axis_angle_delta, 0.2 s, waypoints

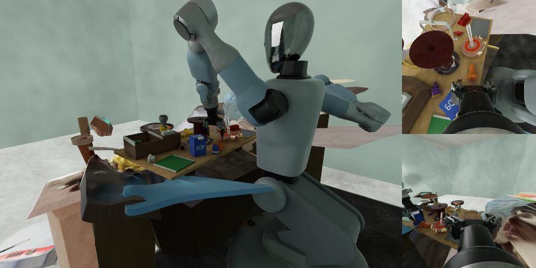R 301 -464 876, 90 34 -26, 35 -94 0, 104. L 347 20 700, 10 -34 -94, -97 -25 -1, 73. Camera -327 901 1052, 63 -72 -29, -75 -66 -1

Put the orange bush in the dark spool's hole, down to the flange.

left position: -0.3 -0.7 -2.0; rotation: -0.14 0.98 -0.15 0.5; gripper: 7.2
